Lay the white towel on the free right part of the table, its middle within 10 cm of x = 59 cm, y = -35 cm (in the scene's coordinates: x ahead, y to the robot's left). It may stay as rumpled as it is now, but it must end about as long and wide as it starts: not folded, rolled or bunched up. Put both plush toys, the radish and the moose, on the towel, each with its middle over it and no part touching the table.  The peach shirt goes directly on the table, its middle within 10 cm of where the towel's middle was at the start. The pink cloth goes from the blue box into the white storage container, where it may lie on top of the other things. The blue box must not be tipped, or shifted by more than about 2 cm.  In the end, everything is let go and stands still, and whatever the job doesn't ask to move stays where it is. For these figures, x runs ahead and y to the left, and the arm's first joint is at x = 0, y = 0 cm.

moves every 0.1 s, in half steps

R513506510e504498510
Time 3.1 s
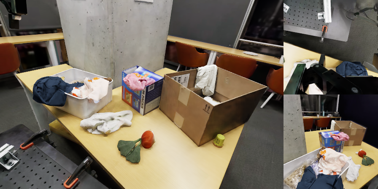C531 R400521367477597490407481531088e380452260

R550522535503502497500e513494535
R606548569507506493500e529490573
R675580601510508490500e554488617
R739616615508508486500e581494654
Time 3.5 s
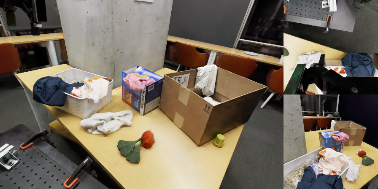C531 R414528376480598496408483534088e383452267

R694592588504504490500e571498631
R720614583501502487500e591512644
R747634576503500483500e608528647
R695600555501498484500e584526612
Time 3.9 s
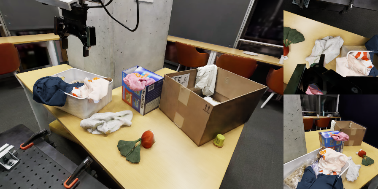C531 R446546387487599500408488537088e395453286

R718626539501498484500e599542616
R728640524501498482500e610556610
R676604517501496484500e587546579
R670612503498496484500e590554574
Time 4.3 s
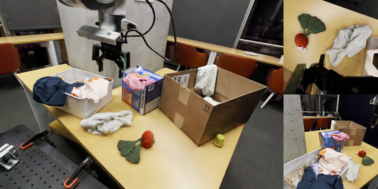C531 R475566389494600501408494538088e408458300

R647600501498494487500e583554561
R619576501498494487500e566546547
R579546502498494493500e546532530
R545518505500494494500
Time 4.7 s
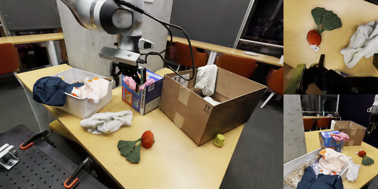C531 R491579387498600500407498538088e417464306

R524496510500494497500
R514488508500494497500
R511488505
R510492501
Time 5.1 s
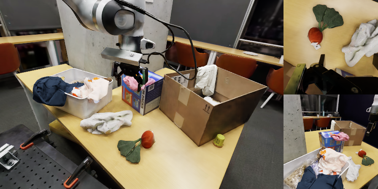C531 R492578389499600501407499537088e418465307

R508494500
R506498497
R503500497
hold
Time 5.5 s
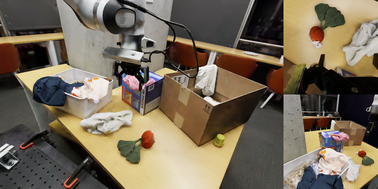C531 R493578389500600501406500535088e418465307

hold
hold
hold
hold
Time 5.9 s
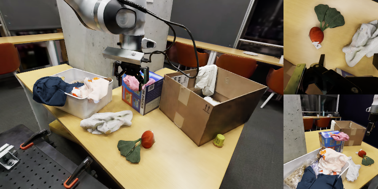C531 R493578388499600500406499535088e419465307

hold
R508516494506502497500
R518534487510500496500
R531560480517500494500
R535580473521500493500
R528578474523502494500
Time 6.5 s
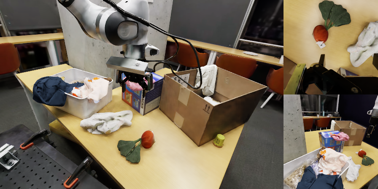C531 R498586386502600505406500534088e421466307

R528580474525502494500
R528576477527500493500
R529574476527500493500
R531578471527502493500
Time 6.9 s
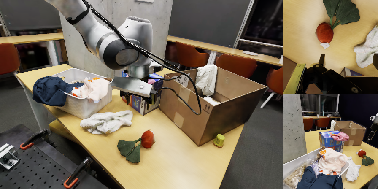C531 R504597382505599516406499533088e426469306

R534580471527502493500
R535578470525502491500
R535574470524502490500
R532566473521502490500
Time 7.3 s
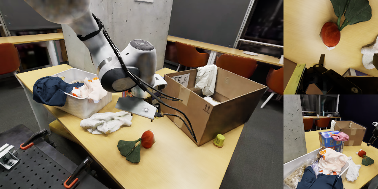C531 R509609378507596527405498533088e434474305

R527556476518504493500
R521546478515504493500
R517534483511504494500
R514526486510504493500
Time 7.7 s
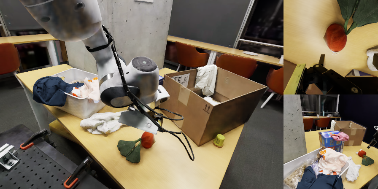C531 R512616376508594534405497532088e441479301

R513520487508504494500
R511518489508504494500
R511518486507504496500
R511520486506504494500
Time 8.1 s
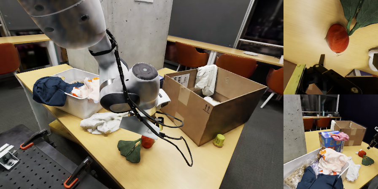C531 R513619375509593537405497532088e444481299

R513520484506504494500
R511518489506504494500
R508514489504504496500
R507510490501504496500
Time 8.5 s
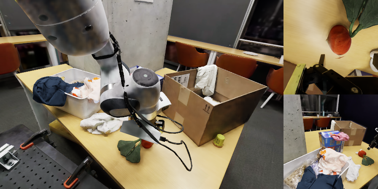C531 R514621374510592539405497531088e447483297

R506506491501504496500
R504504493501504496500
R504502493501506496500
R503504491501506496500
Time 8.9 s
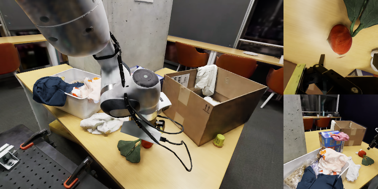C531 R515621375511591539405497532088e447483297

R501504490
R497504492
R496502493
R494500494
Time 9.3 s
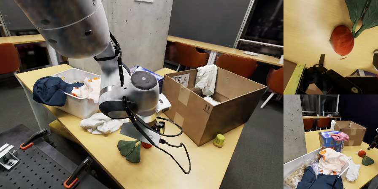C531 R515621374512591539406498534088e447483297

R494498497
R496496499
R499496499
R499496499
R499496499
R499496499
R499496499
R499496499
R499496499
R499496499
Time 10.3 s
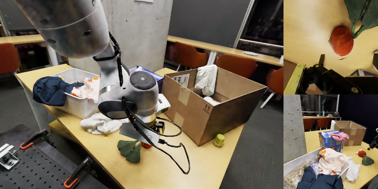C531 R515621374512591539406498534088e447483297

hold
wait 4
R503518508
R506534517
R510560530
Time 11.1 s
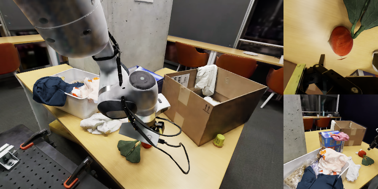C531 R514622374512591539406498534088e447484298

R513584541
R520584542
R526588542
R530584538
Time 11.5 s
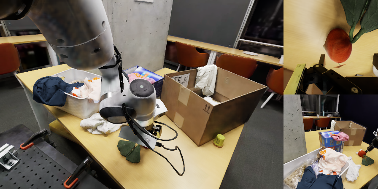C531 R513630378510591539406496533088e451490301

R533576535
R532568531
R530558526
R527550524
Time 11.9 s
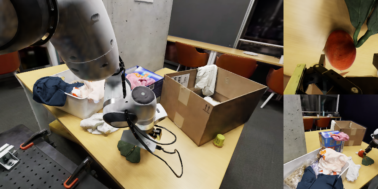C531 R515637381510591540406496534088e453496304

R526546519
R524542518
R523542517
R521542515497498494500
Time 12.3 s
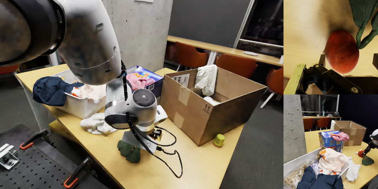C531 R516640382510591540406496534088e454499305

R520544517497498494500
R520538514497498494500
R519534512
R517528508
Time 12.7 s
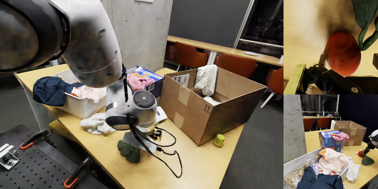C531 R516642383510591540406496534088e455502306

R518526507
R517524505
R517524505
R511522505
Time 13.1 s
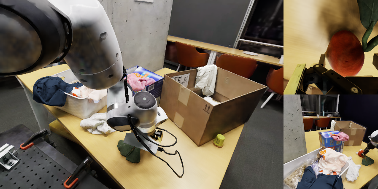C531 R517644384511591539405498533088e455503307

R509516506
R504508504
hold
R500496500
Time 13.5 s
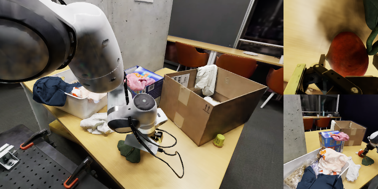C531 R518646385512591539406499533088e455505308

R500494497
R497496497
R497496497
R497496497
R497496497
R497496497
R497496497
R497496497
R497496497
R497496497
R497496497
R497496497
R496498496
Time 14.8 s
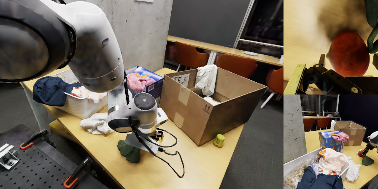C531 R519645385513591539406499533088e455505308

R496500496
R496500496
R497500497
hold
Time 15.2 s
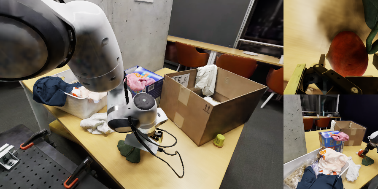C531 R518645384513591539406499533088e455505308

hold
hold
R500500500501500501460
R500500500501500501460
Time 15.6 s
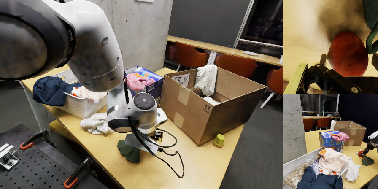C531 R518645384513591539406499533081e455505308

R499500501501500501460
R497500503501500501460
R496502504501500501460
R496502504501500501460
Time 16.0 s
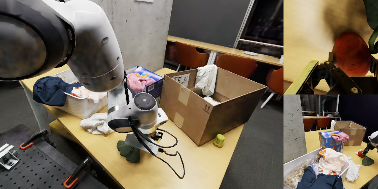C531 R518645384513591539406499534061e455505307

R496502504500500500460
R497502503500500500460
R497502503
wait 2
R501480501
R501460501
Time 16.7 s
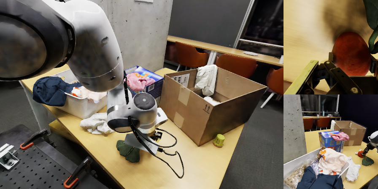C531 R518645384512591539406498534061e455504307

R501418501500506500490
R501382499500510500490
R485362513499522501490
R466354523497532500490
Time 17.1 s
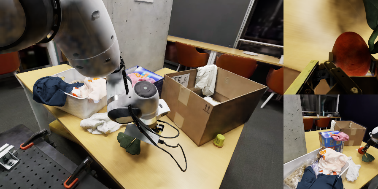C531 R519632386514591539408497539061e450495307

R444392538497534500490
R429428551496530499490
R423460556497528497490
R452480535497520497490
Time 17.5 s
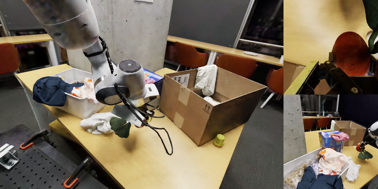C531 R507621395517592536414496551060e438485315

R462490536500520494490
R467492537500522494490
R461492549501524493490
R471488541501518493490
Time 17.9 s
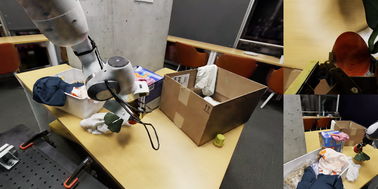C531 R499622401519592533419496558060e431485322

R465488553501518493490
R463492556501520493490
R458494563501524493490
R471494553501518493490
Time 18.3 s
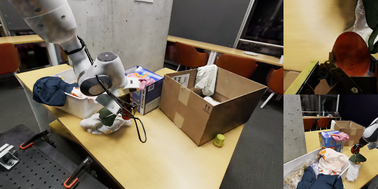C531 R491621408522592531424496565060e422485330

R473512560501516493490
R480528564501516493490
R483540572501518493490
R494556575501512493490
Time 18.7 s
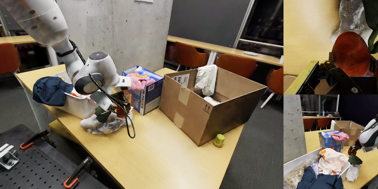C531 R484625414525593528429497571060e414489336

R504562573504508493490
R516562563504504493490
R528554555504502493490
R529538548504502493490
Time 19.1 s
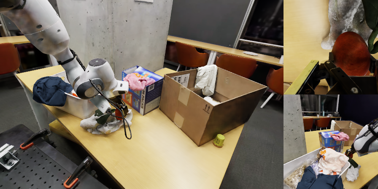C531 R482634420526593527431498572060e413497342

R526530545504502493490
R523522542504500493490
R520518539504500493490
R517516537506500494490
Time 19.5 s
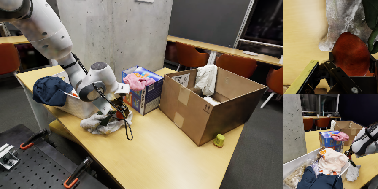C531 R483638422526592527431498572060e413502344

R516516535504500496490
R516516535504500496490
R516516535504500496490
R515512531504500496490
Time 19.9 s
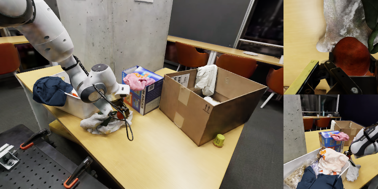C531 R484640424527592528431498572060e413504345

R513508527
R512506525
R512506522
R510506521
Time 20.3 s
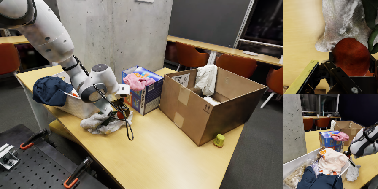C531 R484640424527592528431498572060e414505346

R510506521
R509506517
R507506513
R503506506
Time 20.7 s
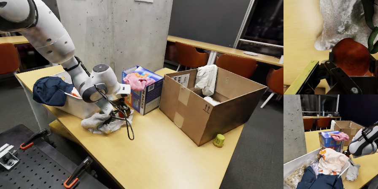C531 R485640427528591529432497573060e413507346

R500504503
R499504499
R497502497
R499502496
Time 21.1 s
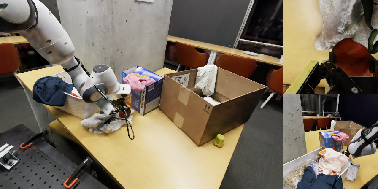C531 R486641427528591529431498573060e413508347

R499502496
R497502494
R497500494499500499520
R497500494500500500520
R497500494500500500520
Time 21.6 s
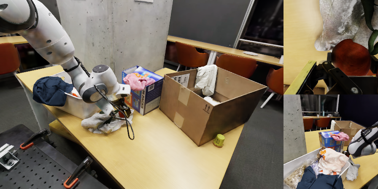C531 R485641427528591529431498572070e413508347

R499498496500500500514
R494470494500500500505
R487444490
R477408478
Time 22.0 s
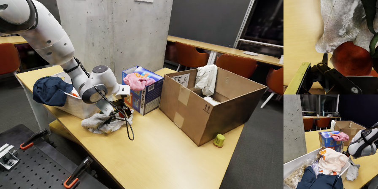C531 R485641427529591529431499572079e412507347

R467380465
R460374458
R458380454
R463414458
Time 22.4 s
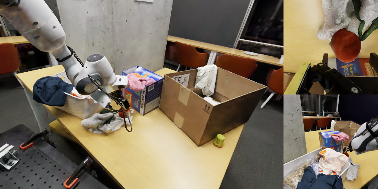C531 R482626425530591530431499572079e408496344

R471448464
R480472469
R487484476
R490486482
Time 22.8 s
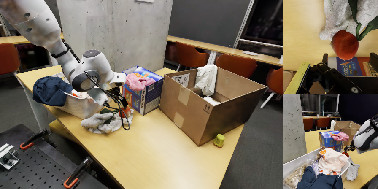C531 R480623422530591529431499572079e406491341

R491484486
R491482492
R491484494
R494490497
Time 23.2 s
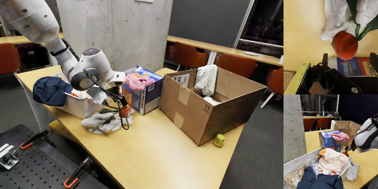C531 R480621421528591529431498572079e406489340

R497498497
R500502500
R503506500
R503506503
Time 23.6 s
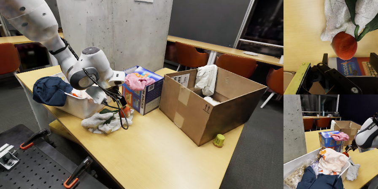C531 R479621420528592529431498572079e405488340

R503504503
R504504504
R504504504
R504504504
R504504504
R504504504
R504504504
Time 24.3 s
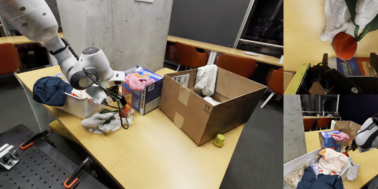C531 R479621420528592529431499572079e405488340

R504504504
R504504504
R504502504
R504500504
R503500503
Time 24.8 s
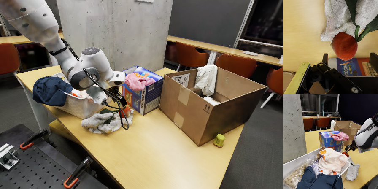C531 R479621421528592529431499572079e406489340

hold
hold
hold
hold
R497510492490496507460
